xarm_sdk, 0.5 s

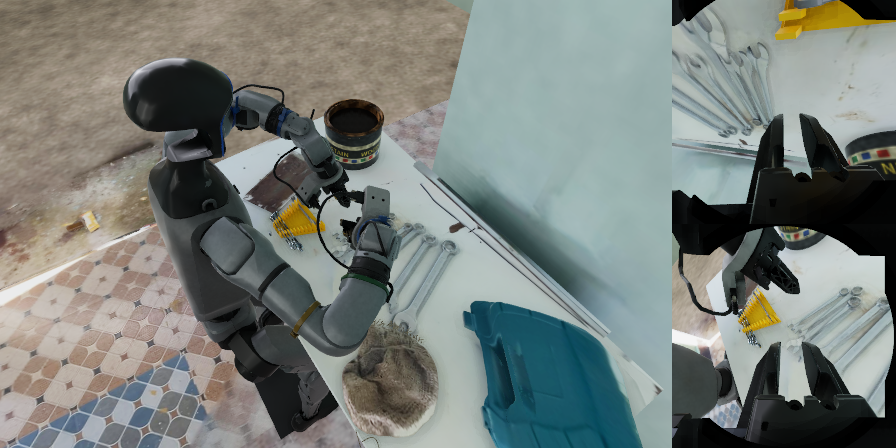R 241 -96 112, 15 73 -67, 80 -49 -35, 23. L 299 19 54, 29 -22 -93, 12 97 -19, 18. Camera -66 -517 783, 34 53 -78, 84 -54 0
right.set_servo_cartesian([241.3, -95.5, 112.2, -152.2, -40.7, 39.3])
right.set_gripper_position(240)
left.set_servo_cartesian([298.7, 18.7, 54.3, -168.4, 17.7, 176.5])
left.set_gripper_position(182)

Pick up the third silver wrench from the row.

right.set_servo_cartesian([246.8, -113.0, 120.9, -148.2, -42.3, 29.7])
right.set_gripper_position(244)
left.set_servo_cartesian([323.3, -7.4, 52.3, -175.2, 20.6, 175.5])
left.set_gripper_position(187)
